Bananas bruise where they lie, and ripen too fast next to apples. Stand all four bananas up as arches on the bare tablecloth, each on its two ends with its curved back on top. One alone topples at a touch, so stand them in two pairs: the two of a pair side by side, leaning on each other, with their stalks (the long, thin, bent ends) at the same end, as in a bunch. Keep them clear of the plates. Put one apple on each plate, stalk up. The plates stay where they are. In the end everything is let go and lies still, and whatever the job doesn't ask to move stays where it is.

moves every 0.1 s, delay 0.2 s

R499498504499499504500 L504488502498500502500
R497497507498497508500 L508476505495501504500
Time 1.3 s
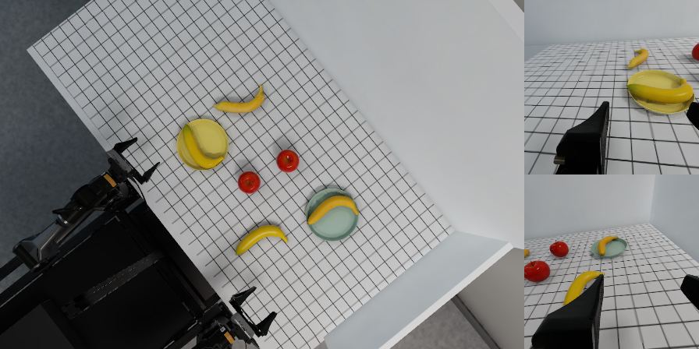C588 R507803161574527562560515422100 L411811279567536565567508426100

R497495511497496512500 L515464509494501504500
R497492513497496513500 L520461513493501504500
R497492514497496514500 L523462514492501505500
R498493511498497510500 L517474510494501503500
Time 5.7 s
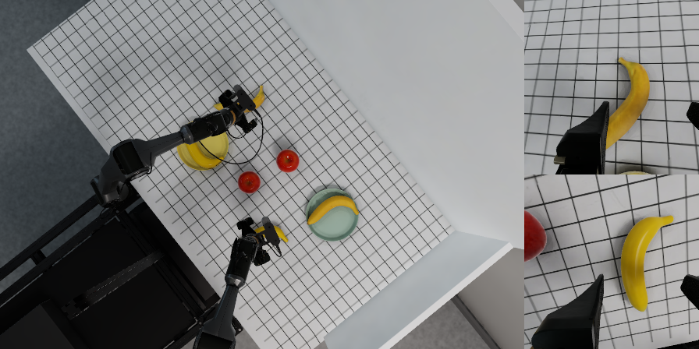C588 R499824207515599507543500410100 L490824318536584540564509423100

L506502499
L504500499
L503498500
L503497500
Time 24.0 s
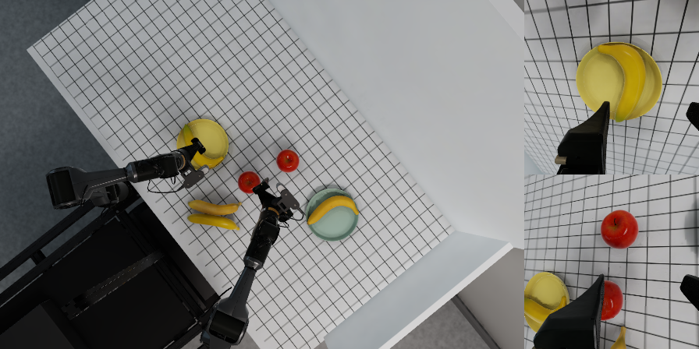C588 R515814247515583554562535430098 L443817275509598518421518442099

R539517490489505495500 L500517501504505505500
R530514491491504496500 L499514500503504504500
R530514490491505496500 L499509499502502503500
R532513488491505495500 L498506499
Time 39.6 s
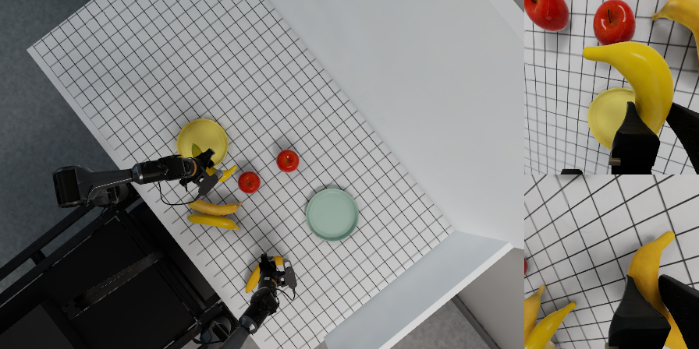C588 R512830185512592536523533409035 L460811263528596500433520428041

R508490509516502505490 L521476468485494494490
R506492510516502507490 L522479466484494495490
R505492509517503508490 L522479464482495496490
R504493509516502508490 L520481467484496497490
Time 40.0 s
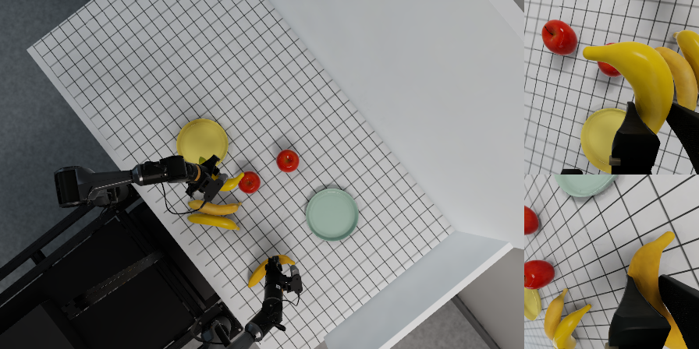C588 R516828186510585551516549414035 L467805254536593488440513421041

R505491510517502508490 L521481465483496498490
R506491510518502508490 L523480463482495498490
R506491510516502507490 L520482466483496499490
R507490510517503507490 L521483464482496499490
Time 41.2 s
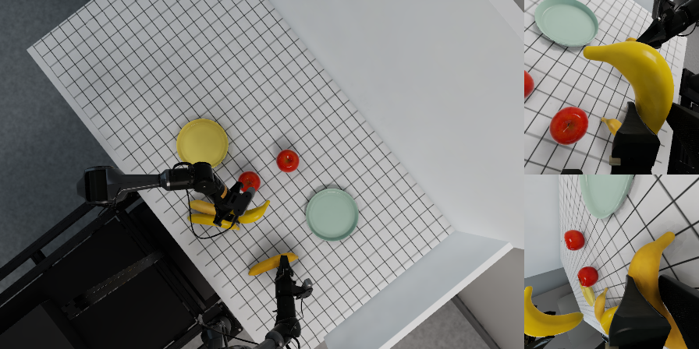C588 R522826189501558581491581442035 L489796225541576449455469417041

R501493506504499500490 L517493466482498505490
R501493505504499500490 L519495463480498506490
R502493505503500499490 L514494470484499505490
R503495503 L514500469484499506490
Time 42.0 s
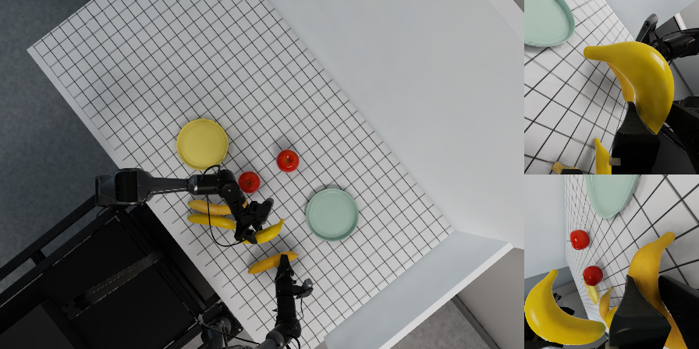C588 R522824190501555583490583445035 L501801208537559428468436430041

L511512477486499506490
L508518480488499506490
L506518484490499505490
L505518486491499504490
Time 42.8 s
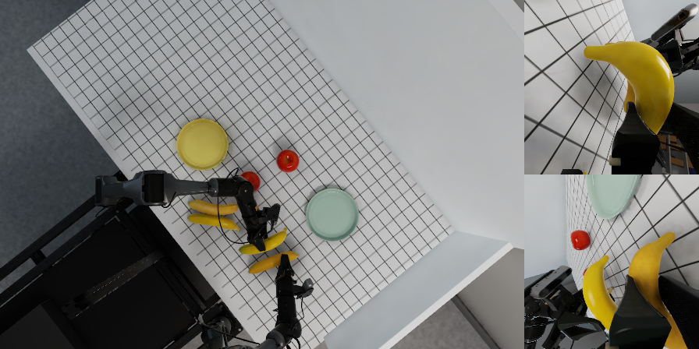C588 R522824191501555583491583445035 L506817200533547418484417446041

L500504493
L499503493497500500490
L499503493
L499503494497500500490
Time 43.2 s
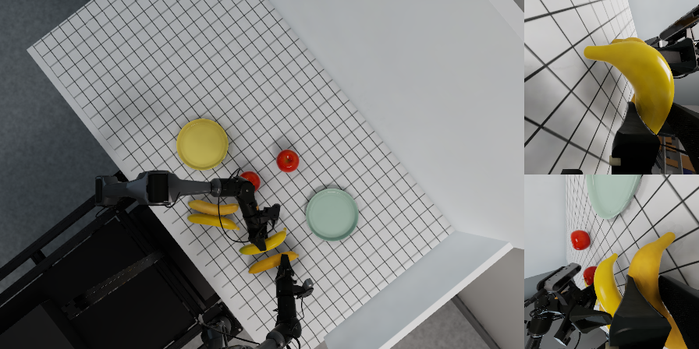C588 R522824191501555583491583445035 L506821200533546418487416448041

L499503494
L499501494
L500498494
L500495494
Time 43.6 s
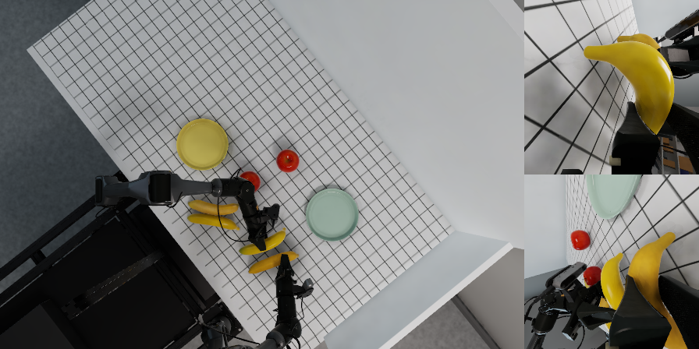C588 R522824191501555583491583445035 L506824200533545417488415449041

L500494495
L500493495
L500493494
L499494495
L499495496
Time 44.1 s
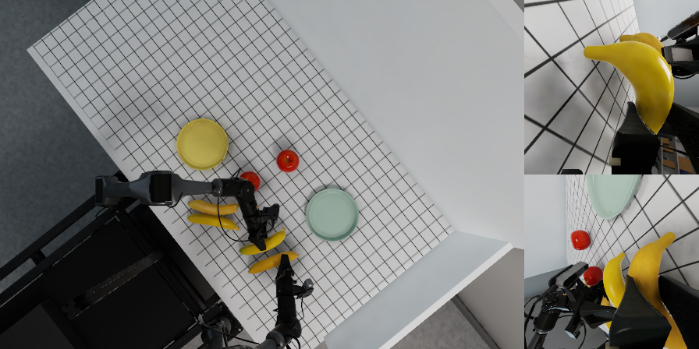C588 R522824191501555583491583445035 L506825199533545417489415449041

L500496498
L500496499
L500497500
L500497500
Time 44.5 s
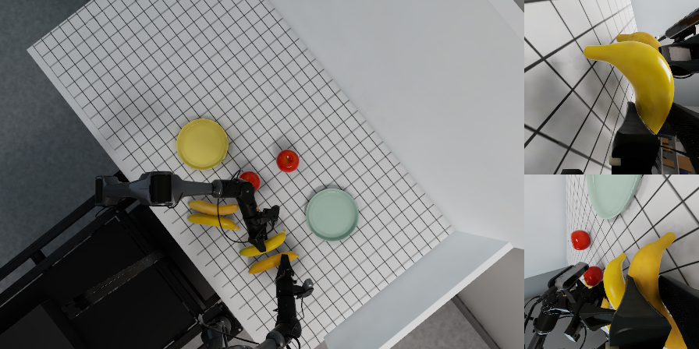C588 R522824191501555583491583445035 L506824198533544417488414450041

L500497500
L500497500
L500498500
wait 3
R499504502 L501503498500499502490
R498508504501500500490 L503506496
R498509505 L504508495
R498512504 L504511495501498502490
R496513502500501502490 L504515496501498503490
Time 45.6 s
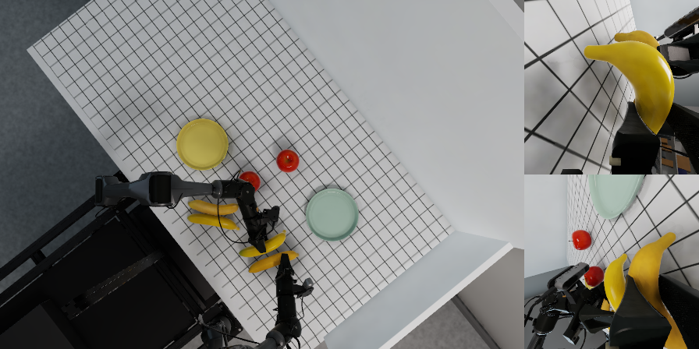C588 R522824192501554584492584446035 L506823197532544416488414450041

R496514500 L505516498501497503490
R496515499 L505516499501497503490
R497516499 L505516500501497502490
R497514498 L504513500
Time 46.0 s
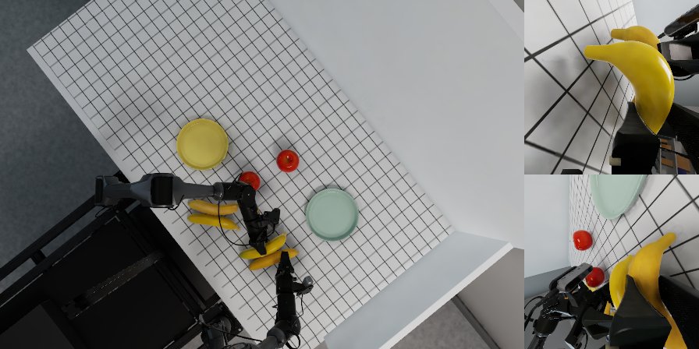C588 R522825193502553585492585448035 L506825196532545417489414450041

R496511498 L503510501
R496509498 L503508501
R496509498 L502508500
R495509498 L502508500
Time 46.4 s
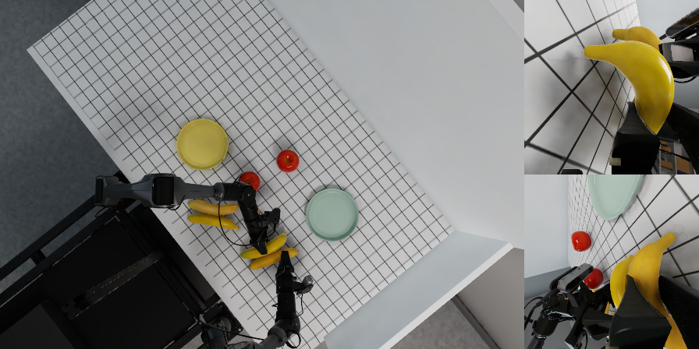C588 R523827193502553585492585448035 L507827196533545417490414450041

R495508498 L502508501
R496507498 L502507500
R497504499 L501505500
R499502500 L500503500
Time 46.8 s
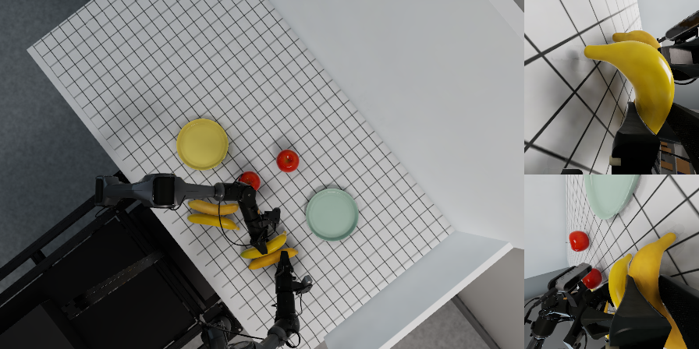C588 R522828193502554584491584447035 L507828196533546417491414449041

R499501500
hold
R499501500501500500518 L500501499500501500518
R499501500501500500518 L500501500500501500518
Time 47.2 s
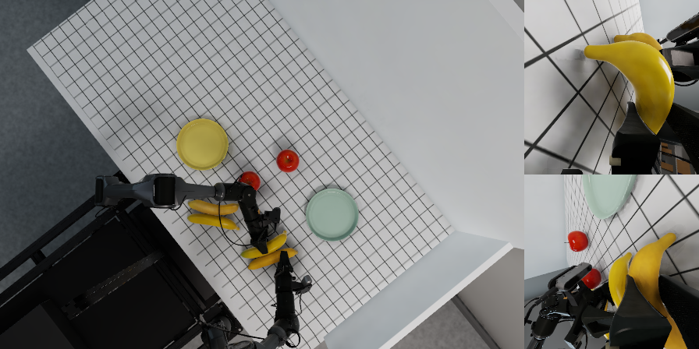C588 R522829193502554584491584447034 L507829196534546418492414449041

R499500500500500500512 L500500500500500500513
R501498500
R502497500
R502497500
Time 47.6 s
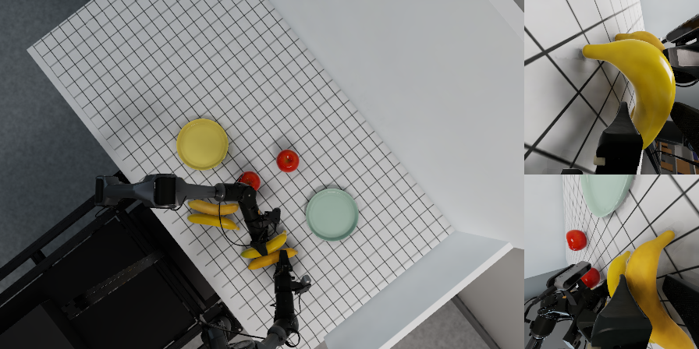C588 R521830193501554584491584446051 L507829196533546418492414449058

R501498500
R501498500
R501498500
R501493492 L497494509
R501488484 L493491518
R500480475500499500505 L487482528501501500500
R497475470500499500505 L483476536502502500500
R496470477500499501540 L478472534510505498529
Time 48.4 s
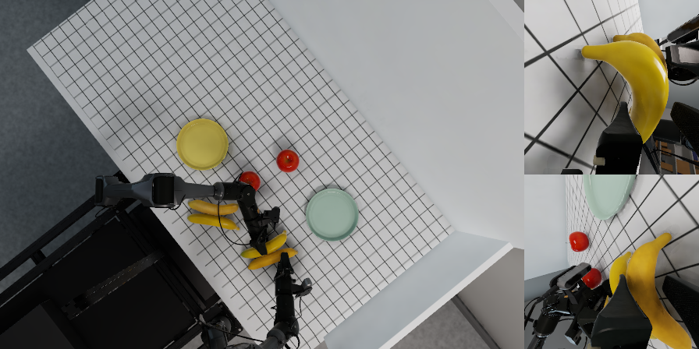C588 R522827190502553585490584447052 L507827198534546418492414449058

R496468485499499501540 L475471529516507497529
R498478493500499501529 L475474528521507497528
R500488496500499500510 L475479528523506498514
R502496498 L477484534524504498507
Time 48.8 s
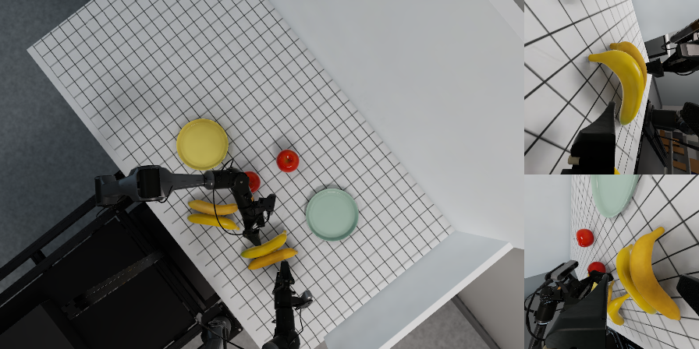C588 R521818183501553585490584447093 L502817209533553422485421440089

R503498498 L479488539525502498500
R503498498 L481491543525501499500
R503498498 L482493546524500499500
R503498499 L487497533517499500500
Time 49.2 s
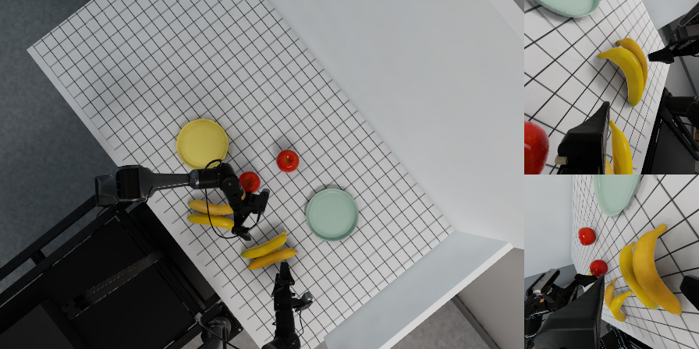C588 R520816183500553585490584447098 L496809219533570437477441423099

R502499500 L489497534517499500500
L488497538518498500500
L490498533515498500500
L490499536517497500500
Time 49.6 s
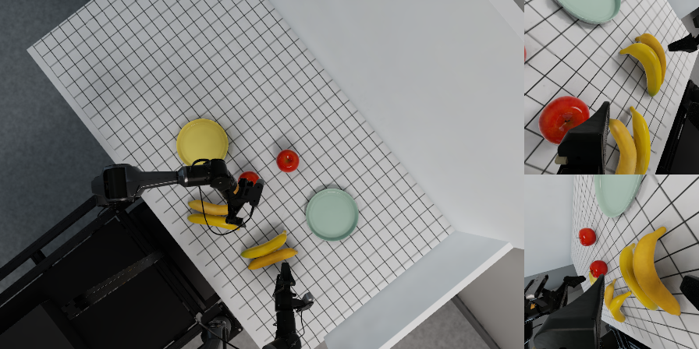C588 R521816183501553585491584447098 L492806230534581453475459412099

L489501541519496501500
L491502535516497501500
L493506533515496501500
L494510530514496501500
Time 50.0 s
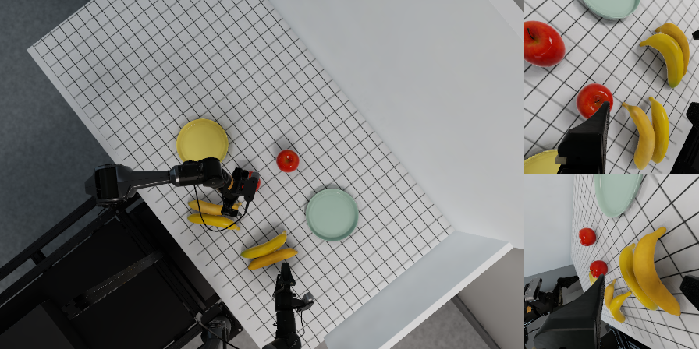C588 R521816183501553585491584447098 L489805241535588469475476406099

L495512529514496501500
L496510525512497500500
L498510519509497500500
L499510514507498500500
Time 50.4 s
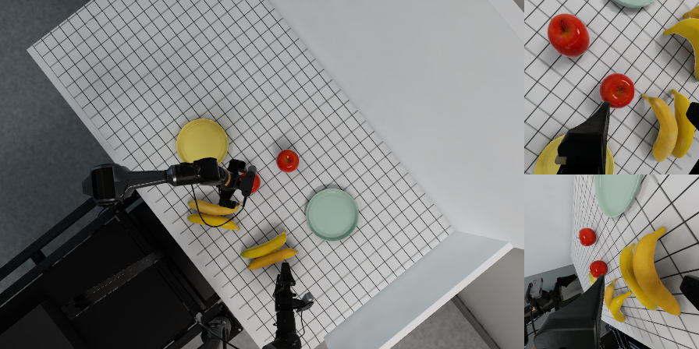C588 R521816183501553585491584447098 L487808249534592483478490403099

L500511510505498500500
L500511508504498501500
L500511506504498501500
L500512505504499501500
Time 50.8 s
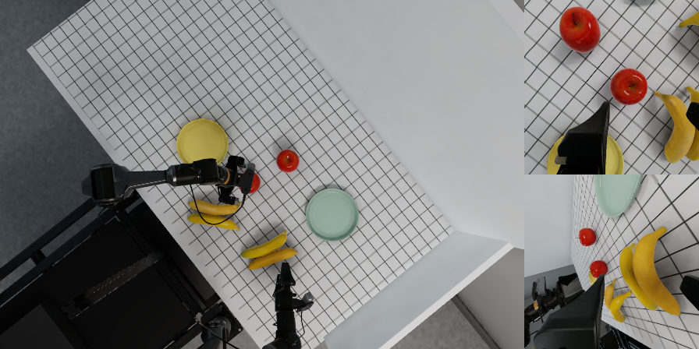C588 R521816183501553585491584447098 L486810253534593489479496402099

L500514505504499501500
L500512504503499501500
L500509504
L500507503
